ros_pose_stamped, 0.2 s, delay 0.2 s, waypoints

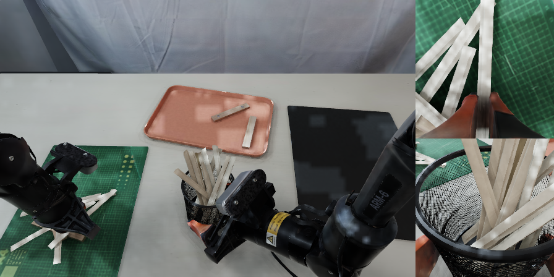R 253 -17 36, 57 69 -45, 77 -64 -1, 87. L 230 224 23, 15 -8 -99, -49 -87 -1, 6. Camera -12 -14 483, 70 1 -72, 0 -100 -1
right_pose: {position: {x: 0.2532, y: -0.0171, z: 0.0361}, orientation: {x: -0.772, y: -0.358, z: -0.473, w: 0.228}}
right_gripper: {position: 0.0870}
left_pose: {position: {x: 0.2297, y: 0.2242, z: 0.0232}, orientation: {x: 0.963, y: -0.255, z: 0.083, w: 0.018}}
left_gripper: {position: 0.0058}

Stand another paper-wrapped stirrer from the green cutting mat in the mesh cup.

right_pose: {position: {x: 0.2535, y: -0.0178, z: 0.0365}, orientation: {x: -0.772, y: -0.359, z: -0.473, w: 0.227}}
right_gripper: {position: 0.0781}
left_pose: {position: {x: 0.2300, y: 0.2244, z: 0.0273}, orientation: {x: 0.964, y: -0.253, z: 0.086, w: 0.019}}
left_gripper: {position: 0.0000}
